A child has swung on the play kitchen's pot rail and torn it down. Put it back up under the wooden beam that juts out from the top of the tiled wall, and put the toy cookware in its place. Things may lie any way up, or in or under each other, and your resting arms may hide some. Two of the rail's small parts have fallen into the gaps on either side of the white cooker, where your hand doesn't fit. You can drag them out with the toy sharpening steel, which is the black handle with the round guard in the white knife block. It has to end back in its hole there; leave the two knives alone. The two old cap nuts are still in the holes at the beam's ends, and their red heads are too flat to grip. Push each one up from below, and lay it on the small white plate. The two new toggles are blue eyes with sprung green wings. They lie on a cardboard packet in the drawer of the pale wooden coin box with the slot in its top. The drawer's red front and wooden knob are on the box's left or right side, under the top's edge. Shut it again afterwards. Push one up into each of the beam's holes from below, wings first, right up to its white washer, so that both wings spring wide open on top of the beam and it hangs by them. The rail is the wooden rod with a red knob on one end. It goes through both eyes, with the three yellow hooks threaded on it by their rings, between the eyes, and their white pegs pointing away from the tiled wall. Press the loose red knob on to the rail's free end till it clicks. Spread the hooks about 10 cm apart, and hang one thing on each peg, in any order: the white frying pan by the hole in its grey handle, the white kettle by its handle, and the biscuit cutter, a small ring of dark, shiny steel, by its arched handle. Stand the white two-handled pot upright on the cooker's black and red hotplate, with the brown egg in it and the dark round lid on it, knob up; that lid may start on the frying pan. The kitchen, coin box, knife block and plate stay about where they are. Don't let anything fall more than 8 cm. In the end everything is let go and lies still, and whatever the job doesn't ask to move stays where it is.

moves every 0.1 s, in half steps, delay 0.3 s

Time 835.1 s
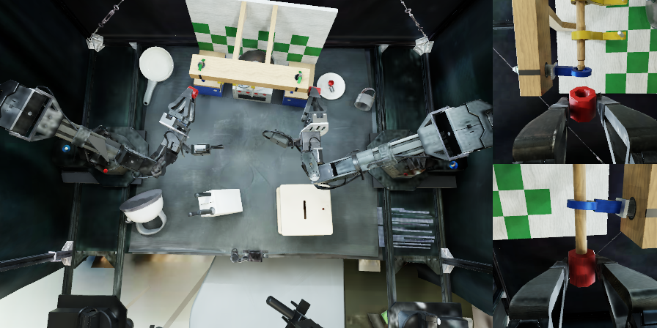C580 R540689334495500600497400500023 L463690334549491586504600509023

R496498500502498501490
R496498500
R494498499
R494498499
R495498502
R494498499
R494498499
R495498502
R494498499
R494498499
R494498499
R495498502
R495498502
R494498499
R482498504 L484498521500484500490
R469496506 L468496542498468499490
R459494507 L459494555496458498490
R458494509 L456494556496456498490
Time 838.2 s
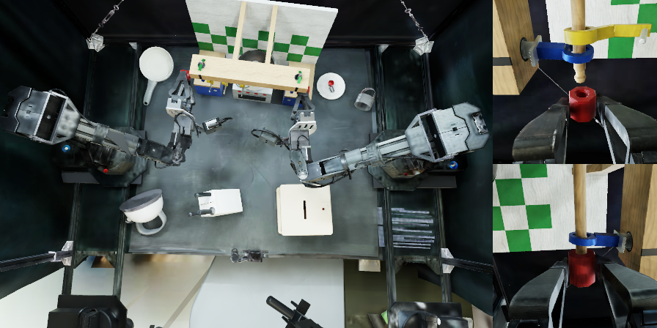C580 R533689335495499600497400499023 L457690347519491598501600509023

R494500499 L502496501
R496500500 L503496499
R496500500 L503494499
R494500499 L502496501
R496500500 L502496501
R496500500 L502496501
R496498500 L502496501
R494500499 L502494501
R496500500 L506494501501500498490
R496500500 L511494501500498496490
R494498499 L517494502
R496498500 L519494503
R494500499 L513494500
R496500500 L507496499
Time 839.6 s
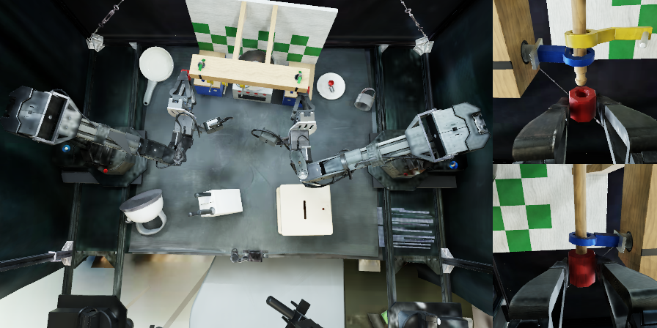C580 R533689335495499600497400499023 L458689347519491598501600509023

R496498500 L510496499
R496498500 L513496498
R496500500 L517496498
R496500500 L517496498
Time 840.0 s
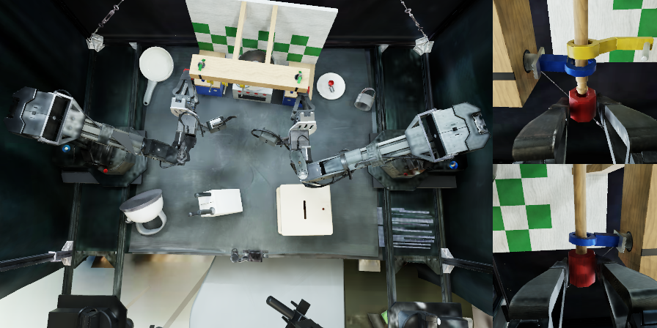C580 R533689335495499600497400499023 L460689347518491598502600509023

R494498499 L524494497
R494500499 L527494496
R494498499 L529494497
R493500501 L531494497
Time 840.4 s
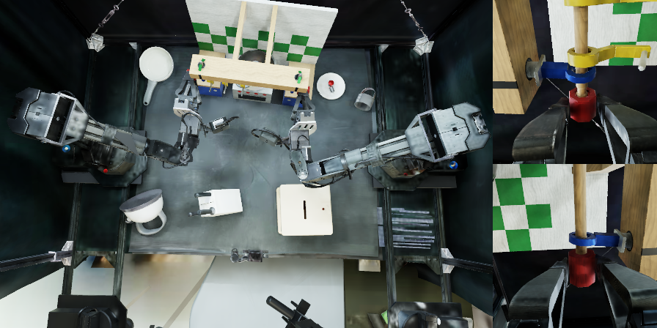C580 R533689335495499600497400499023 L462689347518491598502600509023

R493500501 L522496498
R491498500 L515494497
R489498499 L516496495
R489498499 L515496493
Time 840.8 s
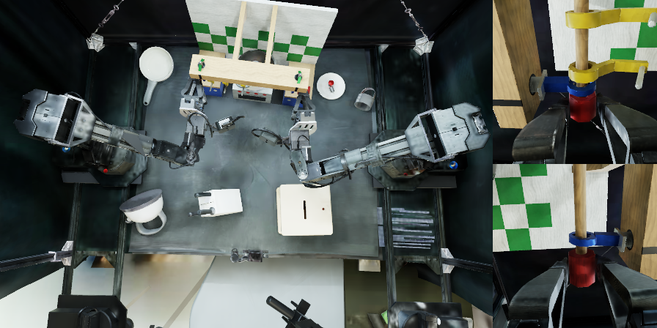C580 R534689335496499600498400499023 L465689347516490598502600510023

R489498499 L501496494
R491498500 L488498493
R489498499 L489498494
R491500500 L494500499
R493500501
R494500499
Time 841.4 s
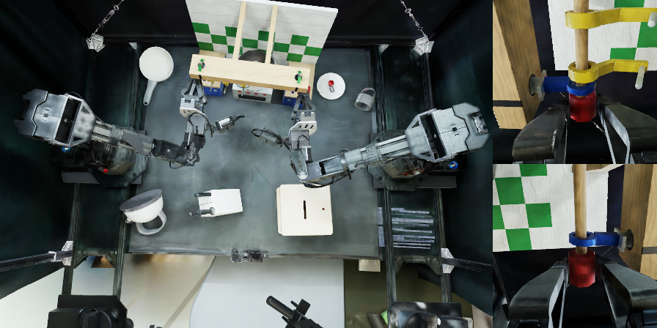C580 R533689335495499600497400499023 L465689347517490598502600509023

R492500498 L496498498
R494500499 L496498498
R493500501 L496498498
R493500501
R493500501
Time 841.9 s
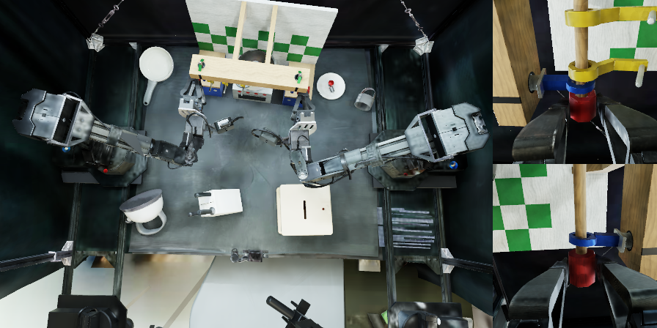C580 R533689335495499600497400499023 L464689346518490598502600509023

R494498499
R494498499
R494500499
R493500501
R494500499
R494500499
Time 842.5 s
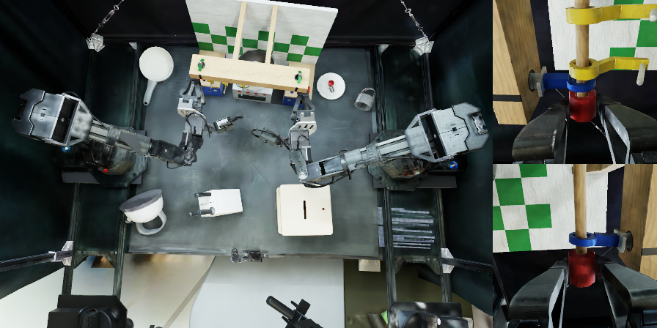C580 R533689335495499600497400499023 L464689347518491598503600509023

R494500499
R494500499
R494500499
R493500501 L510498499
R494500499 L521496500500502500490
R496498500 L526498498500504500490
R494498499 L529498497
R493500501 L526498498
R491500500 L523498496
R491498500 L521500495503504504490
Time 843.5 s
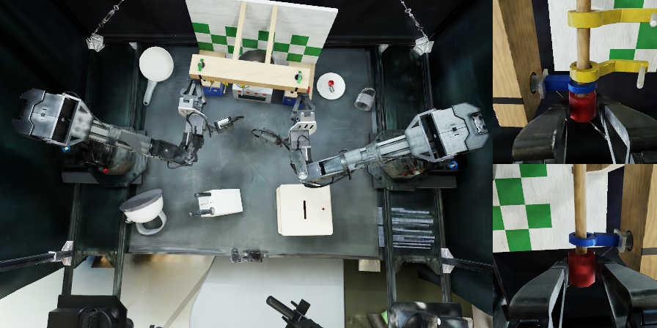C580 R533689335495499600497400499023 L465689347518491598503600508023

R489498499 L516500495503504504490
R489498499 L517500493503506504490
R489498499 L517500493503506504490
R489500499 L519500494503506504490
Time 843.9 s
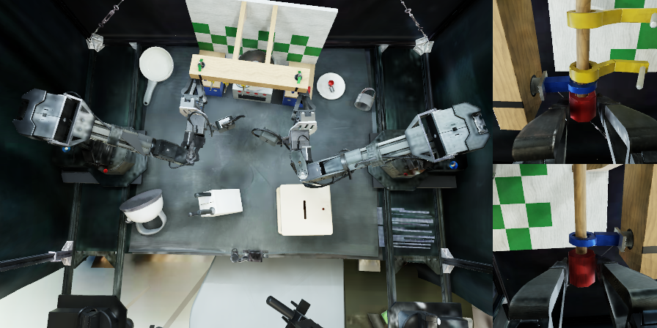C580 R534689335496499600497400499023 L465689347517491598503600509023

R491498500 L519502494501506503490
R489498499 L518500496
R491498500 L516502495503504504490
R491498500 L517500493
R491498500 L517502493501506503490
R491498500 L517500493501506503490
R491498500 L519500494501506503490
R491498500 L519502494501506503490
R491498500 L517500493501506503490
R491498500 L517500493501506503490
R491500500 L519502494501506503490
R491498500 L516500495
R491498500 L519502494501506503490
R491500500 L519502494501506503490
R491500500 L517500493
R491498500 L517500493
R491498500 L507500495
R489498499 L497500496
R491500500 L498498495
R491498500 L500500496
R493498501 L502500501500500500490
R493498501 L501500503
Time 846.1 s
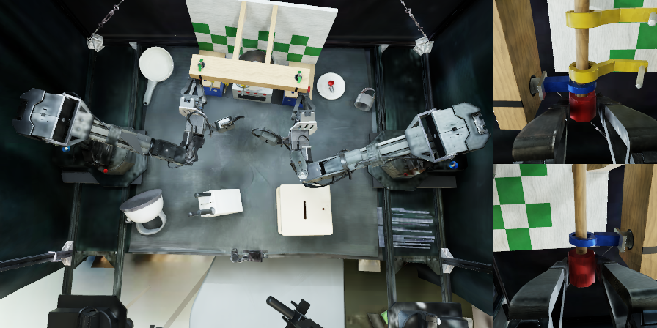C580 R533689335495499600497400499023 L465689347518491598502600509023

R494500499
R494500499
R494500499
R493500501
R493500501
R494498499
R494500499
R494500499
R494498499
R494498499
R493500501
R494500499
R494500499
R494498499 L494500503
R493500501 L485500503
R493500501 L485500503
R494500499 L487500502
R494498499 L492500502
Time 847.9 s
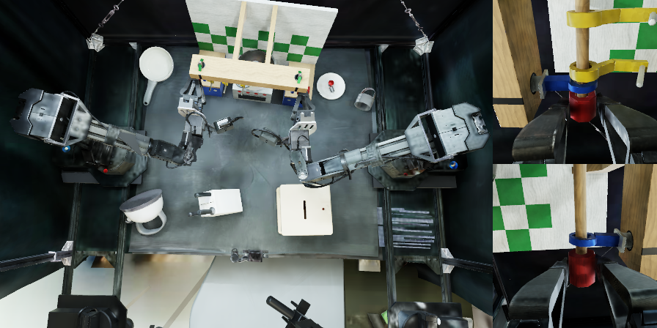C580 R533689335495499600497400499023 L464689347519491598502600509023

R494500499 L493500501
R494500499 L493500501
R494500499 L493500501
R496500500 L493500501
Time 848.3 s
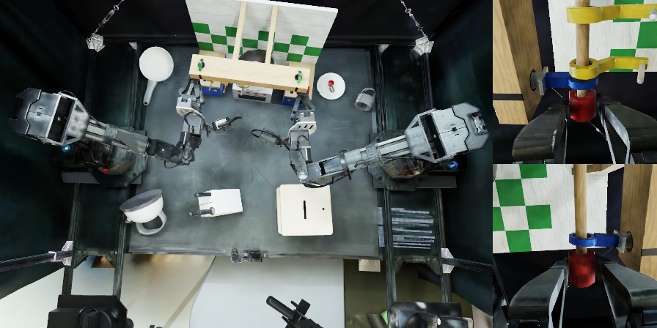C580 R533689335495499600497400499023 L464689347520491598503600509023

R494500499 L493500501
R494500499 L493500501
R494500499 L493500501
R496500500 L493500501
R494500499 L493500501
R496500500 L493500501
R496500500 L493500501
R496500500 L493500501
R494500499 L500500500
R496500500 L505500498
R496500500 L505500498
R496500500 L505500498
R496500500 L505500498
R496500500
R496500500 L504500500
R496500500 L504500500
R496500500 L504500500
R496500500 L504500500
R496500500 L505500498
R496500500
R496500500
R496500500
R496500500
R494500499
R496500500
R496500500
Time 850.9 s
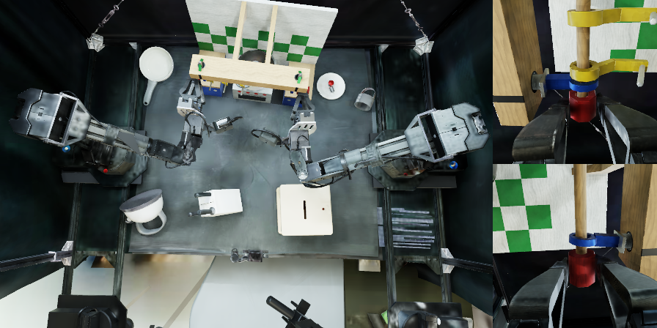C580 R533689335495499600497400499023 L464689347519491598503600509023

R496500498498498499518 L500500500500500500518
R496502498498498499518 L500500500500500500518
R496502498500498500515 L500500500500500500515
R498492499
R498488499
R497488501
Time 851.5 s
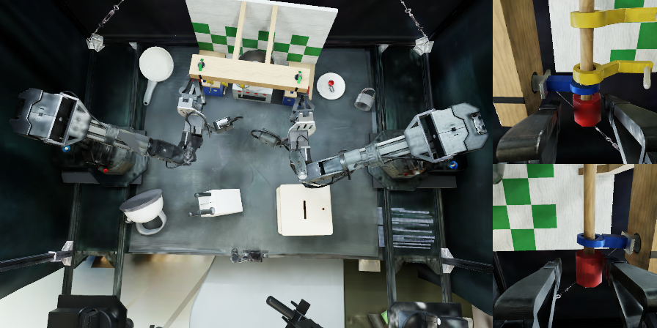C580 R533691335494501600495400501039 L464689347519491598502600509039

R496488498
R498488499
R496488498
R497488501
R496488498
R498488499
R496488498
R497488501
R497488501
R500490463 L497504469
R501492428501498503500 L494508435
R533510415497486501500 L518500409498504499496
R561524417496476498500 L541494399496506498500
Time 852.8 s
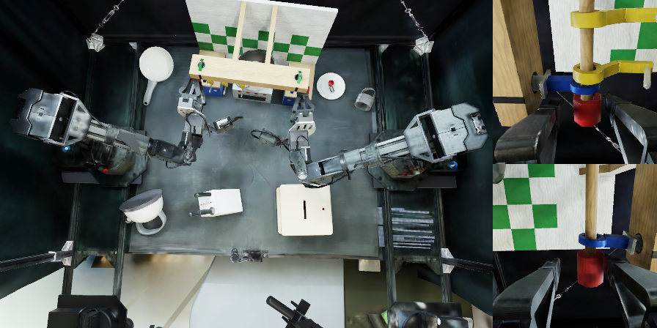C580 R533691335495501600495400501041 L464689347518491598502600509040

R598538462492484502500 L575488429496504500491
R616550497485494506500 L597488460496502500493
R615554531480518512500 L594494486496500500492
R607554547475534516500 L585496499496500498495
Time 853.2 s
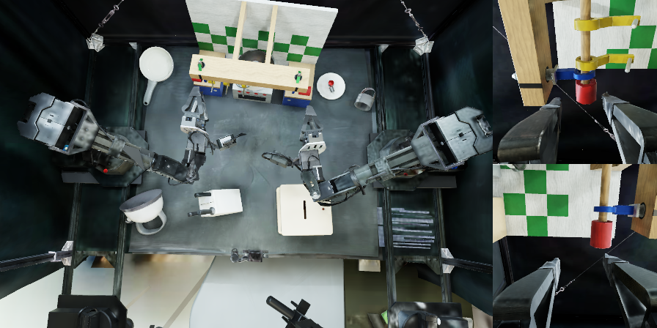C580 R540697323488505599491400503041 L468689333519492598502600508035

R583544548475546521495 L563502509
R569536549476552523495 L546502516500498500500
R555534546479552522495 L525500513
R547534544481552522500 L511496508
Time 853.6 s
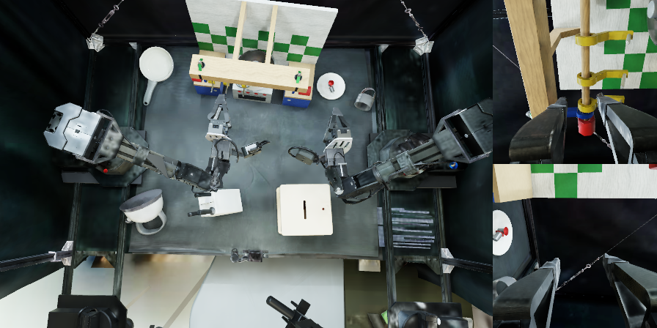C580 R560708326499518598498402518040 L483689330519494598501600506026

R538530543482552524500 L504494497
R535530544484552525500 L499494497
R531528547486552529500 L499494497
R530528549488552530500 L501494498
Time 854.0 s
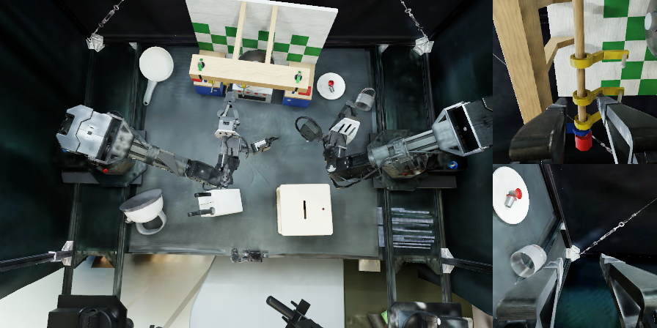C580 R573717334531535588519407531035 L487690332517494598500600506026

R528528549490552531500 L500494496
R527530551492550532500 L500494496
R528530549495550534495 L501494498
R525528550497550535495 L502494496
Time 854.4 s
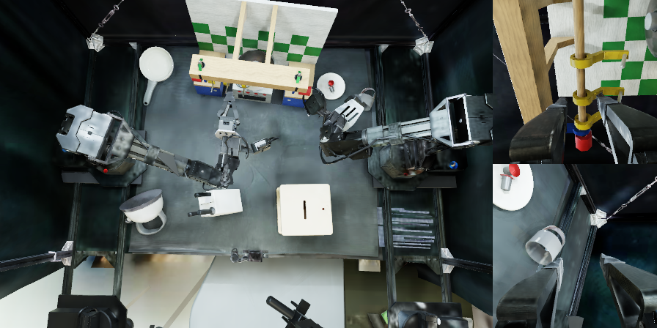C580 R580724340548548573540414530035 L487690332517494598500600506026

R522528546500548537495 L501494498
R519528545503548536500 L502494496
R510526535506548535500 L501494498
R505526532506550535500 L502494496
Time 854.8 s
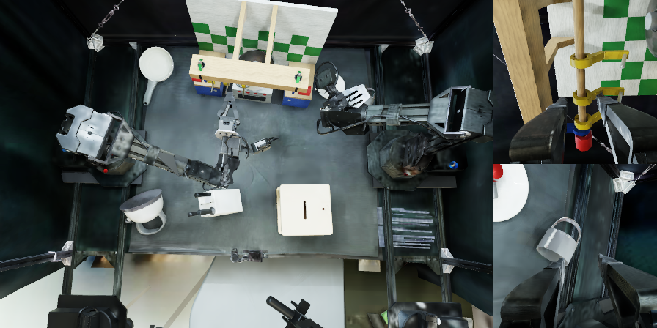C580 R586731347558562553564425519030 L487690332517494598500600506026

R502522526507550533500 L500494496
R502520526506552531500 L499494497
R503516529505552528500 L499492497
R504514530504554527500 L501494498
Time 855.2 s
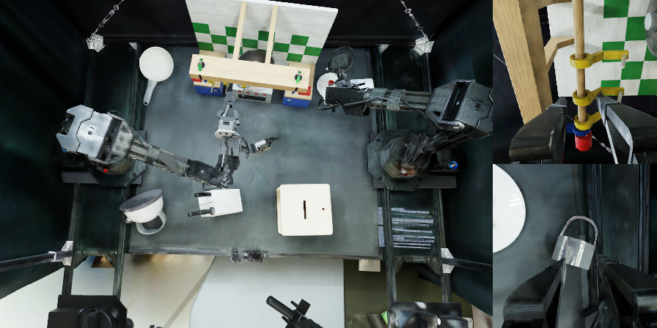C580 R589738350557574535580440495029 L487690332517494598500600506026

R508512532502552526495 L501494498
R509510534502550526495 L500494496
R510502533503544524500 L499494497
R505496532505536523500 L499494497
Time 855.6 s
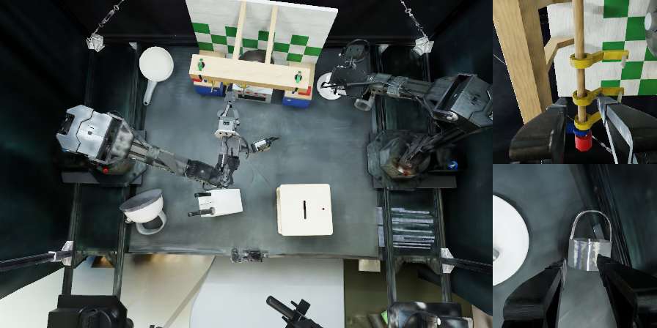C580 R590743353553583516583454468028 L487690332517494598500600506026

R501492528506526519500 L501494498
R500490525507518515500 L501494498
R497486521508510511500 L502494496
R499486518506504506500 L499494497
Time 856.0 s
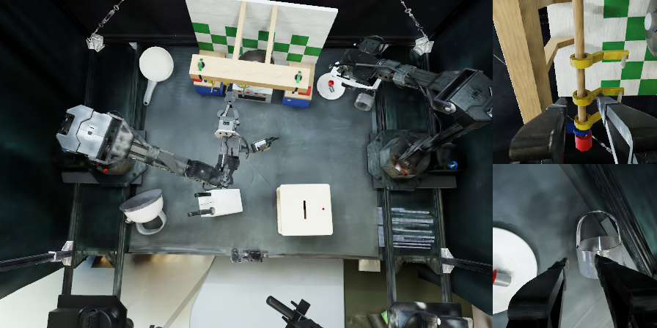C580 R592746355543590503577464448024 L488690332517494598500600506026

R499486515506502501500 L501494498
R500486513506500501500 L499494497
R500486516506500501500 L499494497
R500486513506500501500 L499494497
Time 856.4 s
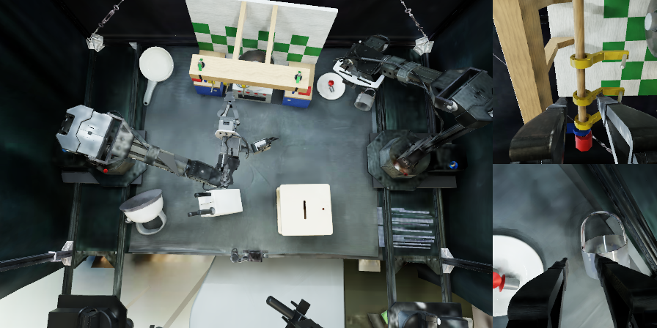C580 R592746356539592500576469443024 L488690332517494598500600506026

R500486513506500501500 L499494497
R501486514 L501494498
R499486515506500501500 L499494497
R500486513 L501496498
R501486514507500499500 L501496498
R501486514 L500496500
R500486513 L501494498
R500486513
R500486513 L501496498
R500486513
R501486514 L505490516
R501486514 L508486536497500496500
R500486513 L509486546
R500486513 L508488552
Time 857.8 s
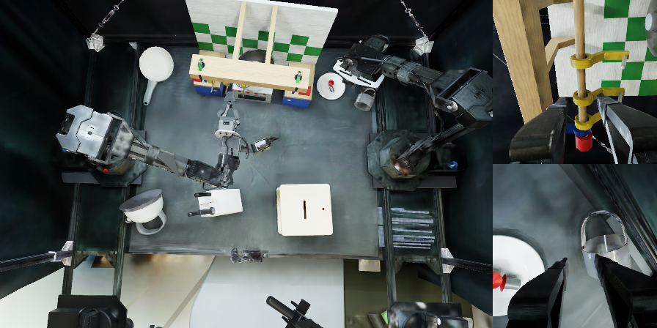C580 R591746356538592500575469442024 L488690332518494598500600506026

R501486514 L510496544501498498495
R500486513 L512502541502500501495
R500486513 L509502525500500500492
R499486515 L506504515500498500494
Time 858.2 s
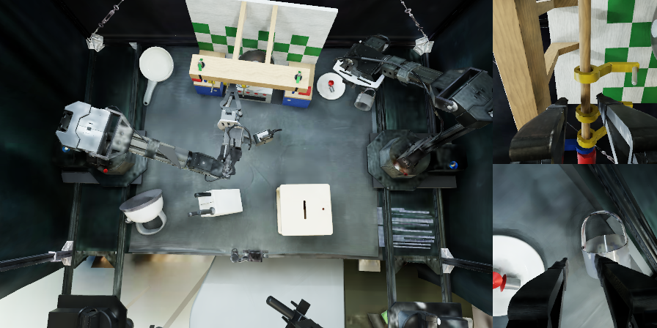C580 R591746356538592500575469442024 L490689338518495598501600505025

R500486513 L503502506
R500486513 L502504505
R500486513 L502506505
R501486514 L502504505
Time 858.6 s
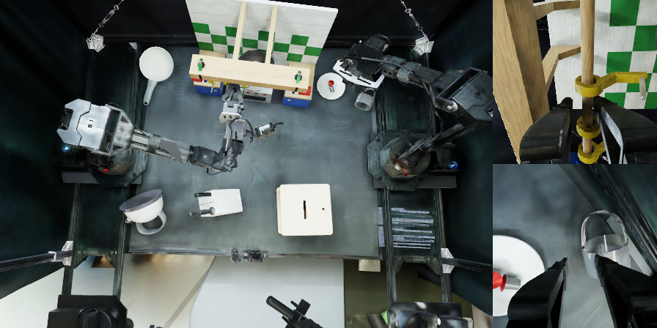C580 R591746356538592500575469442024 L491688342518495598501600505017

R501486514 L512504502
R499488511 L524502502
R499490511 L544502499
R498488512 L558502498
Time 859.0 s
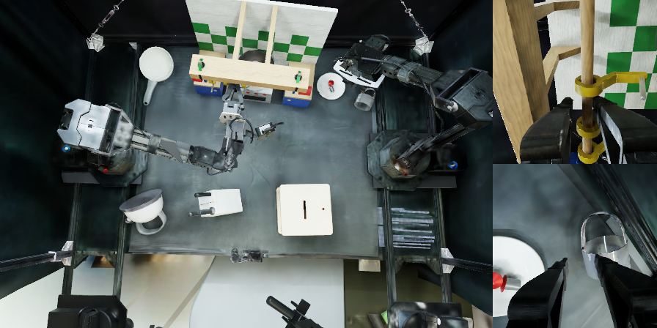C580 R592746357538592501575469442024 L491688342518495598502600505017

R499490511 L566502495
R499490511 L571502495
R499490511 L572500494
R499490511 L571498495
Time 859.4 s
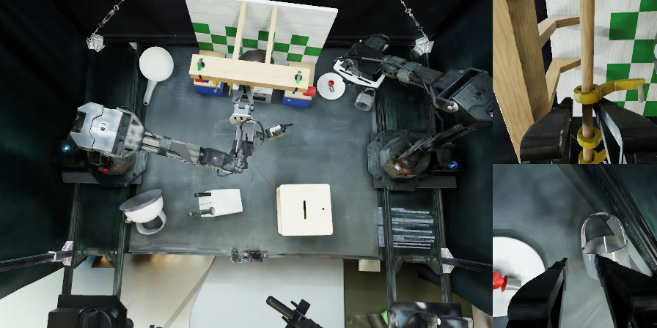C580 R592746357538592501575469442024 L500688340518495598501600505016

R499490511 L571498495
R499490511 L573498496
R499490511 L564498499499500497500
R499490511 L553498499
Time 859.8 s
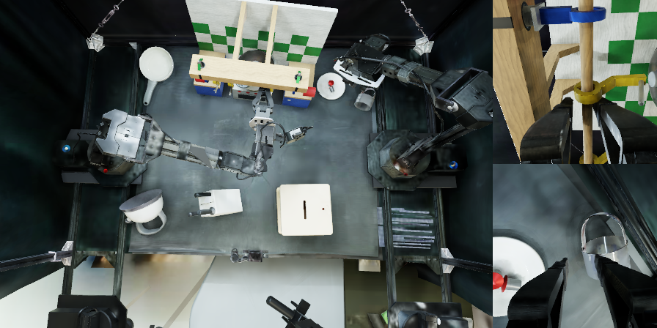C580 R592746357538592501575469442024 L511688338518495598501600505016

R499490511 L530500503501500498508
R499490511 L512504502502500501508
R499490511 L503504504502500501505
R499492506 L502502505
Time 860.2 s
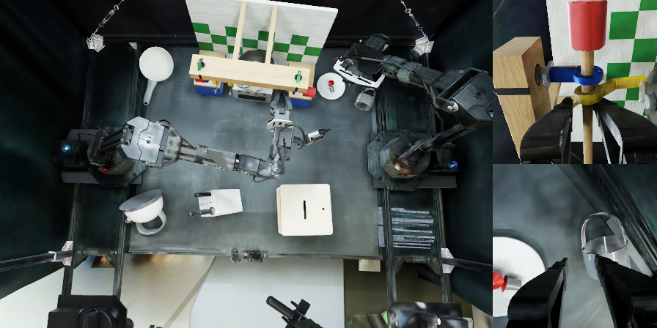C580 R592746357538592501575469442024 L521688337518495598502600505018

R500494504 L501500507
R500496504 L500502504
R500496504 L501502507
R500496504 L500502504
